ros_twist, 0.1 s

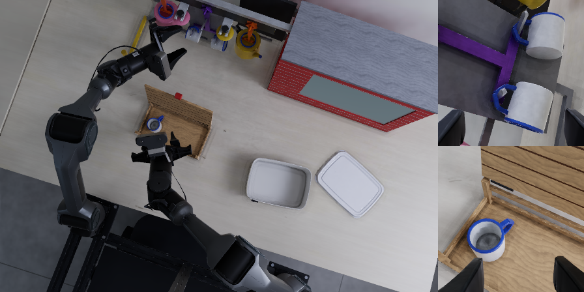R 278 175 104, 65 31 -70, 45 -89 2, 51. L 556 224 130, 78 -58 -23, -45 -27 -85, 74. Camera 180 -35 1232, 12 4 -99, 34 -94 0

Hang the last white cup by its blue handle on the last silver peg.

right_twist: {linear: {x: 0.008, y: 0.083, z: -0.037}, angular: {x: 0.10, y: 0.09, z: -0.10}}
right_gripper: {position: 0.051}
left_twist: {linear: {x: -0.092, y: 0.055, z: 0.172}, angular: {x: 0.00, y: 0.00, z: 0.00}}
left_gripper: {position: 0.074}
